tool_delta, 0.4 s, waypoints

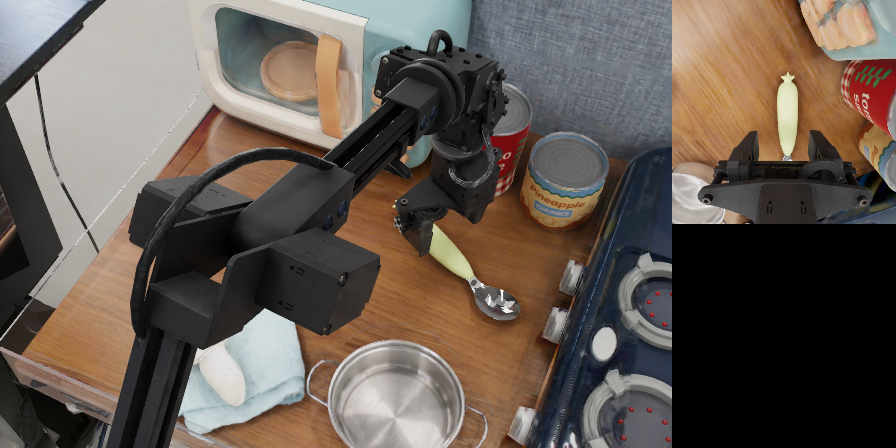R 87 564 433, 0 100 -1, 81 1 59, 51. Camera 613, 0 79 61, 100 0 0

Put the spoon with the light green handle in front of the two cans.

R497493469498501500505
